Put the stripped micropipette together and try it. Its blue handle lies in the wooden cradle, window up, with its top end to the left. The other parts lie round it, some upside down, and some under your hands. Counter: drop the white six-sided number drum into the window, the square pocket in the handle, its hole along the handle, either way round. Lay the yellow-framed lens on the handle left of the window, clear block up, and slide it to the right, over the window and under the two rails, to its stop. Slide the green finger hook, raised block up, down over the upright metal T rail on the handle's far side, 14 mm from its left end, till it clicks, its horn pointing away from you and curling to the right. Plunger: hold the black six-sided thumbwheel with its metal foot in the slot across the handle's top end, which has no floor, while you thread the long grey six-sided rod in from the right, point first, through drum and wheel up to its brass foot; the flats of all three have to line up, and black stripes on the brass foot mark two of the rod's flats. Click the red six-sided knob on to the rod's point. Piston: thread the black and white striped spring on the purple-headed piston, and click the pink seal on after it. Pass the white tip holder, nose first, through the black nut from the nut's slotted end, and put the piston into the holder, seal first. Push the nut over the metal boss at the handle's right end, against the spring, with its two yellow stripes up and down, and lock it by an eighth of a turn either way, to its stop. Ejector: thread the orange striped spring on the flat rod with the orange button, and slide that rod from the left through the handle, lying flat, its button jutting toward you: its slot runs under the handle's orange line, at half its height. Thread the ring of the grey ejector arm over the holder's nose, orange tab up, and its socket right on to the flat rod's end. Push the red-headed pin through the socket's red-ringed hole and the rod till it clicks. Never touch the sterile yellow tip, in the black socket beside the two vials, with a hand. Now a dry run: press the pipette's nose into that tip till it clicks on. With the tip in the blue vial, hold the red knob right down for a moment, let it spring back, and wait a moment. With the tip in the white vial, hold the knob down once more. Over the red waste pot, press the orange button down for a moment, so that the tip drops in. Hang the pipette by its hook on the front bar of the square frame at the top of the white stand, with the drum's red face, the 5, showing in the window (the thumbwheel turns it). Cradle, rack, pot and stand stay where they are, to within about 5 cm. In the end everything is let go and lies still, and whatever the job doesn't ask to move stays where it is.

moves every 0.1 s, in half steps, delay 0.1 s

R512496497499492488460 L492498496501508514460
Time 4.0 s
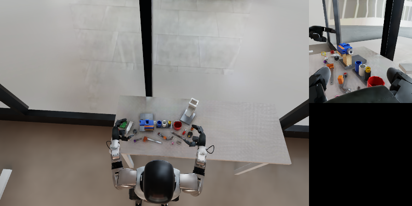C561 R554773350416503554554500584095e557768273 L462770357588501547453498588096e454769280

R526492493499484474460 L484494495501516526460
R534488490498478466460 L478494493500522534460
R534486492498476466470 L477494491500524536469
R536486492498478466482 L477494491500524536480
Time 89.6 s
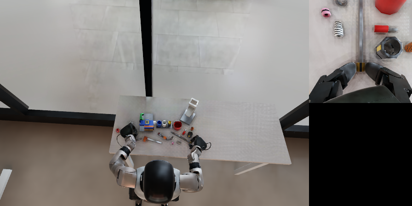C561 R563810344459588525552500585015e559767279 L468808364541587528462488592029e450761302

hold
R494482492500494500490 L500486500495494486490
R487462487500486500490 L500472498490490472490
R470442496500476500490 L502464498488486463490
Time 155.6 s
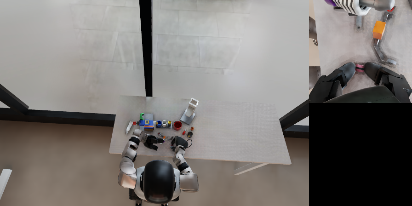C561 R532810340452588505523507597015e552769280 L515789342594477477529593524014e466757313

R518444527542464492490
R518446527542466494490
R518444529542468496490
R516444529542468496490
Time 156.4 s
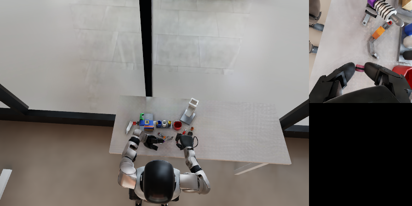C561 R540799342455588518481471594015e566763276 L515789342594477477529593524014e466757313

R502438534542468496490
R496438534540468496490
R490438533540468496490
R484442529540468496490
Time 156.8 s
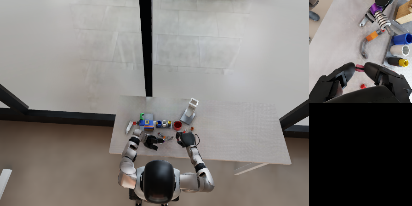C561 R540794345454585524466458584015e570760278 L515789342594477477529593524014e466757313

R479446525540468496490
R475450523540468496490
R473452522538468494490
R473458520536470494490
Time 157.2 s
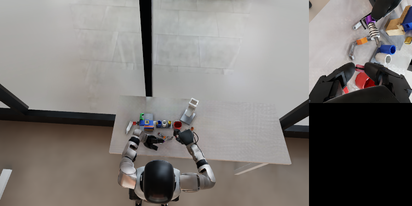C561 R535788348451581531448444565015e571758283 L515789342594477477529593524014e466757313

R477462515532474496490
R481466515528478498490
R489470513522486501490
R489472513520488501490
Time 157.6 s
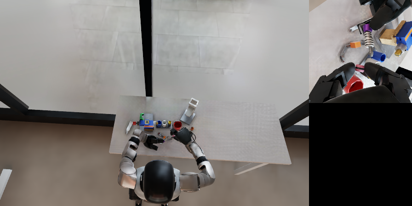C561 R532787349449580533439440552015e571757287 L515789342594477477529593524014e466757313

R487472511522488501490
R485470511524486501490
R484472509522484501490
R489472511520486501490
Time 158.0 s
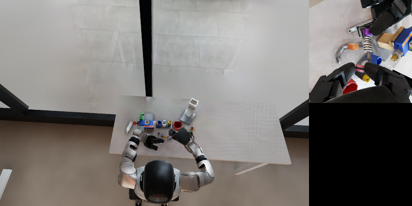C561 R530787349448578535434437542015e570757288 L515789342594477477529593524014e466757313

R493472510516490503490
R494472508512494503490
R494472508510496505490
R495472510510496505490
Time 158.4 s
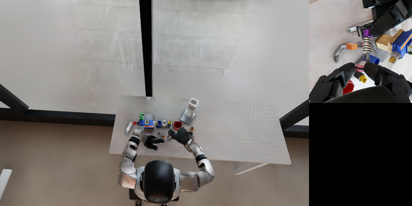C561 R529787349448578536433437538015e570757289 L515789342594477477529593524014e466758313

R497474510508496506490
R498478508508498504490
R502486508506502502490
R504490508
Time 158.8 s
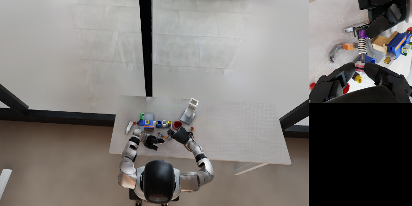C561 R528784349446576537433435535015e570757290 L515789342594477477529593524014e466758313

R504496504
R502498502
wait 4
R498504498498498500490
R494506496498496500490
R492506496
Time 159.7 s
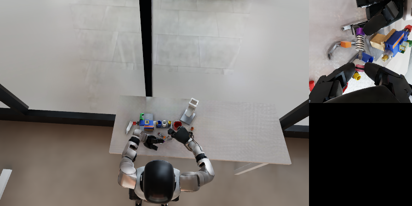C561 R529784350446575539433434535015e570757290 L515789342594477477529593524014e466758313

R490506495
R490506493
R492506492
R492508492
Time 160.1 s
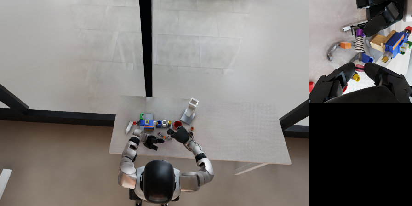C561 R528784350446575538433434534015e570757290 L515789342594477477529593524014e466758313

R491508490
R489508491
R489508489
R489510491
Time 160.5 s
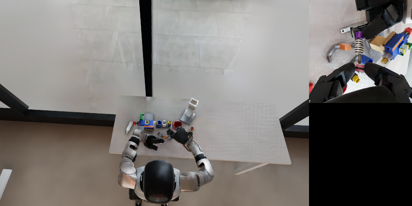C561 R527784349445575538433434534015e570757290 L515789342594477477529593524014e466758313

R489512489
R491510490
R492508492
R494506494
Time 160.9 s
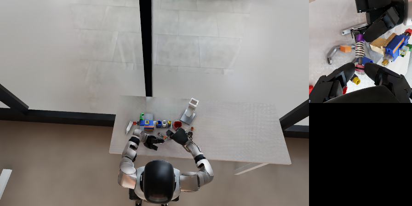C561 R526785348446575538433434534015e570758289 L515789342594477477529593524014e466757313

R494506494
R494506494
R494506494
R494506494
R496504496
R498502496
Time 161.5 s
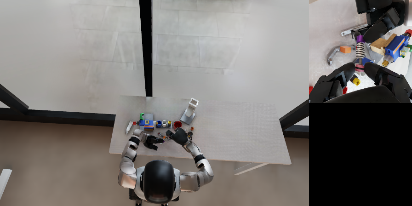C561 R526785348446575538433434534015e569758289 L514789342595477477528593524014e466757313

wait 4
R500502500
R498502498
R496504496
R492504494
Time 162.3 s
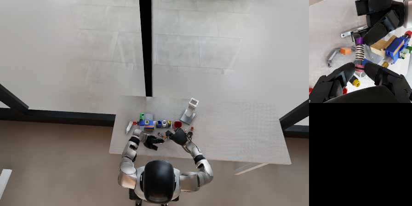C561 R525785348445575537433434534015e569758289 L515789342595477477529593524014e466757313

R492504494
R494504496
R494504496
R494504496
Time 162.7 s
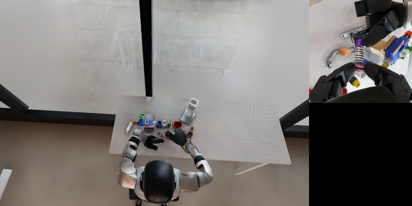C561 R525786347445574538433434534015e569759288 L515789342594477477529593524014e466758313

R496504496
R496504496
R496504496
R496504496
R496504496
R496502496
R498502498
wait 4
R498500498
R496502496
R496502496
R494502494
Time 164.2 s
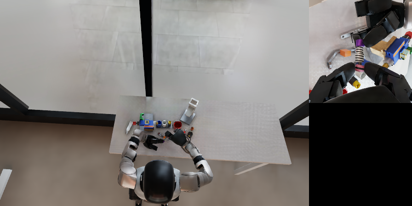C561 R524786347446575538433434534015e569759288 L514789342595477477528593524014e465758313

R496502494
R496502496
R496502496
R496502496
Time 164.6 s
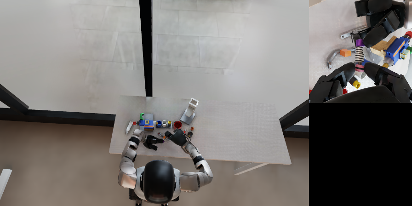C561 R524786347446575539433434534015e569759288 L514789342595478477528593524014e465758313

R496500496
R498500496
R498500496
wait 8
R496502496
R496502496
R496502496
R496502494
R496502496
R496500496
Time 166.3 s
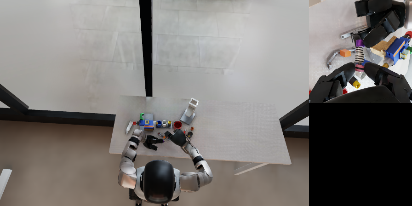C561 R524786347446575539433434535015e569759288 L514789342595478477528593524014e465758313

R496500496
R496500496
R496500496
R496500496
R496500496
R496500496
R496500496
R496500496
R496500496
R496500496
R496500496
R496500496496492498490
R496502496494486496490
R496502496492480496490
R498502498492480498490
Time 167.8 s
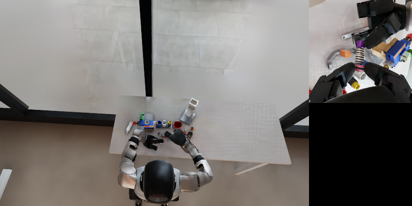C561 R524786347446576535430436532015e569758289 L514789342595478477528593524014e465757313

R502502500494490500490
R510498507 L498504498
R508498508 L498504498
R508498508 L498504498
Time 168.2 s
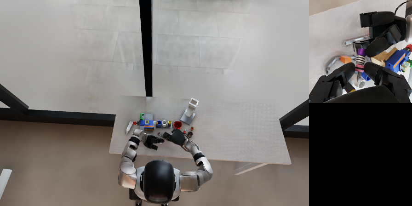C561 R522787345443578527427437528015e569757292 L515789342594477477529592525014e466757313

R510498507 L498504498
R508498508
R508498508
R506498508
R504498506
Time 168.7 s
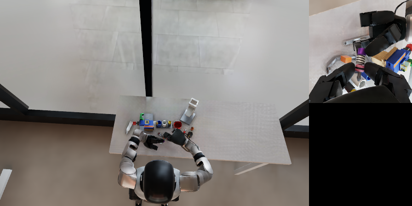C561 R522787345443578527428437529015e569757292 L515789342594477477529593525014e466757313

R504498504
R502498504
hold
hold
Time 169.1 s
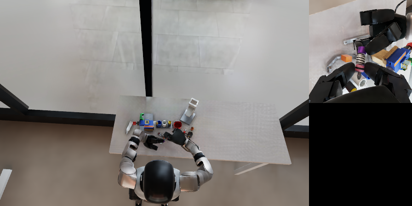C561 R523787346444578528428437529015e569757292 L515789342595477477529593525014e466757313

hold
R504498504
R506496506
R508494508
R508494508
R506496506
R504496504
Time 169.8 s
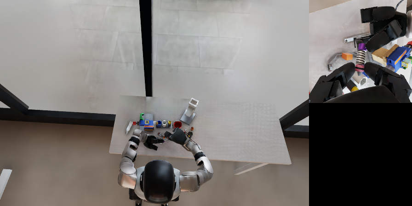C561 R524787346444578528428438529015e569757292 L515789342595477477529593524014e466757313

R502496504
R502496504
R502496504
R502496504
R502496504
R502496504
R502498504
R502498504
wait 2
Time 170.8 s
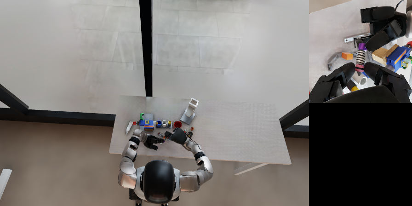C561 R524787346444578527428437529015e569756293 L515789342594477477529592525014e466757313

hold
R502498502
R504496504
R504498504
hold
R496500496
R494500496
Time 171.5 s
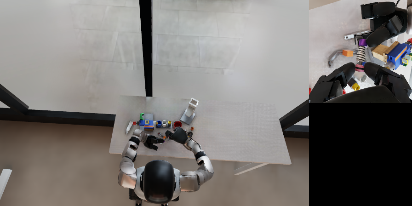C561 R525786348444578529428438530015e569756293 L515789342594477477529593524014e466757313

R494500496
R494500496
R496500496
R496500496
R496500496
R496500498
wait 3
L502498502
L504498504
L506498504
L506498504
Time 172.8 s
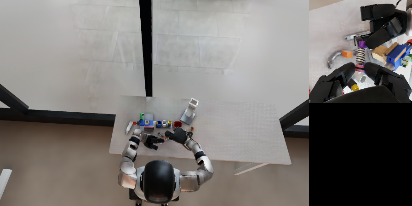C561 R525786347444578528428437529015e569756293 L515789342594477477529593524014e466757314

L504498502
hold
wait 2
R502500500500498498521
R502500500500498498521
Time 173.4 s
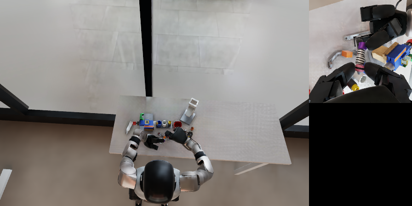C561 R525786347444578528428437529015e569756293 L515788342595477477529593524014e466757314

R500500498500500500516
R502502500500502500511
R502500500500502500508 L496502502
R502500500500500500506 L498502502
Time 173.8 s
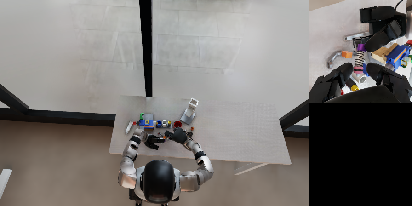C561 R525786347444578528427437529023e569756293 L516788342594476477529592524014e467757314

R502500500500500500506
R502502500500500500505
R502500500500500500505
R506492500500500500505
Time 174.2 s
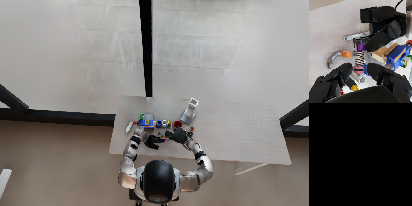C561 R525786347444578528428437529025e570756293 L516788342594476477529593524014e467757314

R508484498500500500505
R512468493500500500505
R514456491500500502505
R521454489494506504505 L489506485511498511490
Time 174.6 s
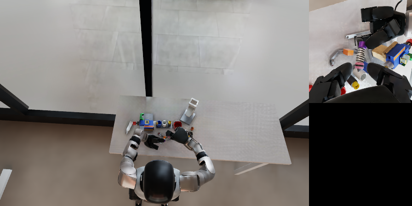C561 R527783346445579528427438529025e572755291 L516788342594477477529593524014e466758313

R527456486488510507500 L480510469521496523490
R545464481482516509500 L470510460528496527490
R561468477480520509500 L464508464532496526490
R549478483484516509500 L469506478523498519490
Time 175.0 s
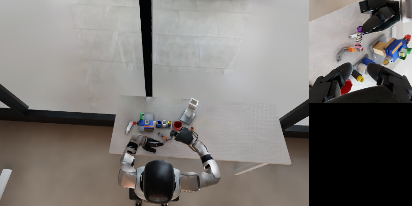C561 R536777342446580525431441541025e577750285 L511792335597495477514592537014e462764304

R549480485484516509500 L465508478523498519490
R559486481482518509500 L455516476523498523490
R553490481484514507500 L459516476519498521490e458504464
R553488481484516509500 L455514482523500521490e452494469
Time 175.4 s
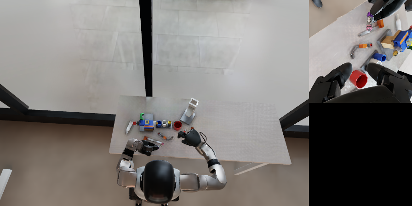C561 R544775339446581522437443553025e581746279 L504794332597509478503588547014e457766297

R565490478480518509500 L451516479523500521490
R555494483484516505500 L463514480519500515490
R545490489488514507500 L455514486521500519490
R543492488488514505500 L437520491525500525490
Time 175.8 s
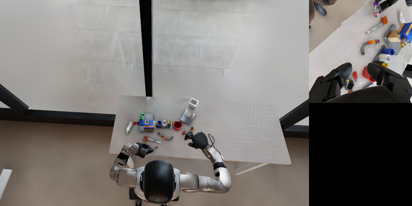C561 R553774335444581519444447564025e584741275 L496797329595523480492581559014e448765291

R536494490490510505500 L450516493519500521490
R518494497496506502500 L452512497523500521490
R508496502 L440516499525500525490
R506498502 L450514499519500521490
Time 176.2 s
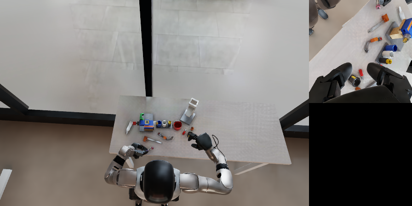C561 R557773334444581518448449568025e584739274 L485800327590540484481570569014e443762286

R506498502 L450512507523502521490
R506500502 L440514509527502525490
R506500500 L427518514532504530490
R504500500 L431514520534506530490
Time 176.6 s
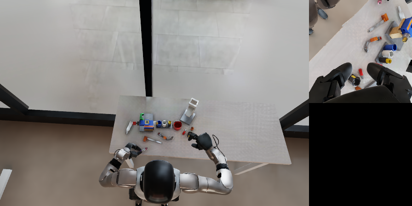C561 R558773334444581518448449568025e584739274 L476803329584554490474556579014e438759283

L437514528534506530490
L439514527534506530490
L448512535536508530490
L452512537536508530490
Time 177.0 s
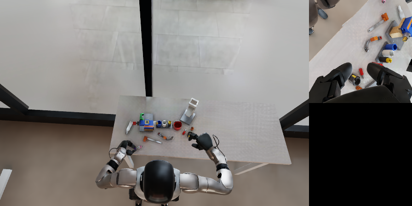C561 R558773334444581518448449569025e584739274 L468805333575566497471537588014e436757281

L466510538536510530490
L476508537534510528490
L487506527523508521490
L495506518519506515490
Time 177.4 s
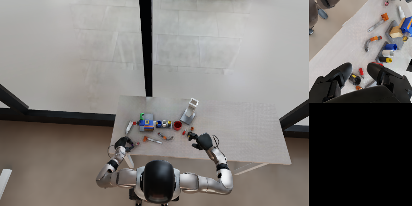C561 R558773334444581518448449569025e584739274 L464806340565576507473515595014e436757282

L499506514517504513490
L501506514517504513490
L499504512515504513490
L499504512515504511490
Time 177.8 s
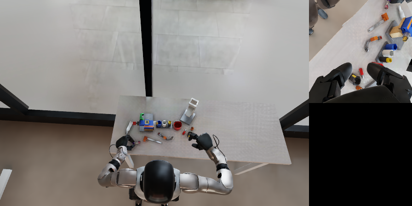C561 R558773334444581518448449569025e584739274 L466807342561579512476504597014e438759284

L496504508510504507490
L494506502506500506490
L492508500
L492506500
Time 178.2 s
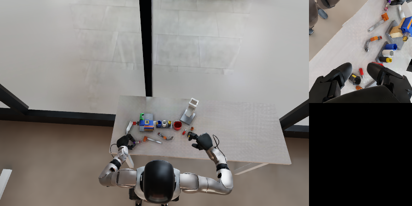C561 R558773334444581518448449569025e584739274 L467808344559579514478499598014e439759284

L490508499
L490504499
L490504499
L490504497
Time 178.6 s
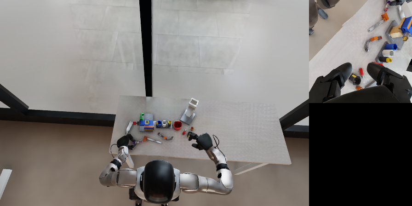C561 R558773334444581518448449569025e584739274 L467809344559579515478498598014e439760285

L490504497
L490504497
L490504497
L490504499
L492504498
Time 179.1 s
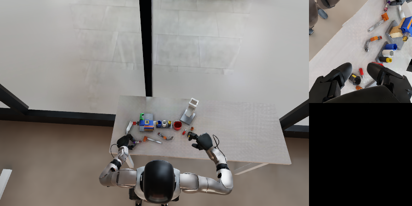C561 R558773334444581518448449569025e584739274 L467809344559580515479498598014e439760284

L492504498
L492504498
L494502498
L494502498
L494502498
L494502498
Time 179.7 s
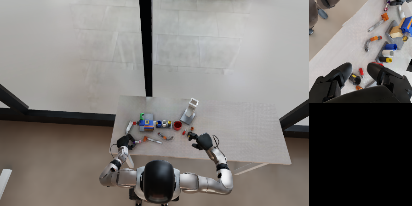C561 R558773334444581518448449569025e584739274 L466809344559580515478497598014e439760284

L496502498
L496502498
L496502498
hold
L498502498498500500515
L500502498498500500515
L500500500498502500511
L500500500498502500507
